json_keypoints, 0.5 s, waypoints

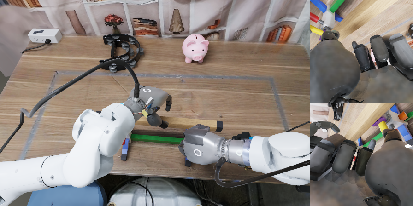R 366 -118 173, 70 -5 -71, -5 -100 1, 24, tips -37 -148 233, -35 -179 233, -9 -140 134, 11 -142 126, 27 -153 114. L 424 -26 212, -1 -25 -97, 100 -6 1, 39, tips -43 145 229, -41 192 229, -13 148 138, 9 151 137, 24 157 119. Camera 111 -3 786, 53 2 -85, 3 -100 0
{"right": {"points": [282.2, -112.8, 258.6, 367.6, -96.4, 173.0, 365.3, -140.1, 173.6], "thumb": [-36.6, -147.7, 232.9], "index": [-35.2, -179.5, 232.6], "middle": [-8.6, -139.9, 134.0], "ring": [11.1, -142.1, 126.2], "little": [27.2, -152.6, 113.9]}, "left": {"points": [425.6, 4.6, 328.3, 453.8, -27.5, 212.4, 395.0, -23.9, 212.0], "thumb": [-42.7, 144.8, 228.7], "index": [-41.4, 192.3, 229.0], "middle": [-13.0, 148.4, 138.4], "ring": [9.0, 150.8, 137.3], "little": [24.0, 157.3, 119.4]}}

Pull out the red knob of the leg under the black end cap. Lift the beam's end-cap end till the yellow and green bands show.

{"right": {"points": [259.1, -84.1, 266.7, 350.4, -57.2, 189.4, 346.9, -107.2, 184.3], "thumb": [-37.1, -146.8, 233.2], "index": [-35.9, -181.7, 233.3], "little": [27.1, -152.8, 113.8]}, "left": {"points": [427.5, 41.5, 351.4, 456.9, 9.1, 235.4, 395.6, 13.0, 235.1]}}
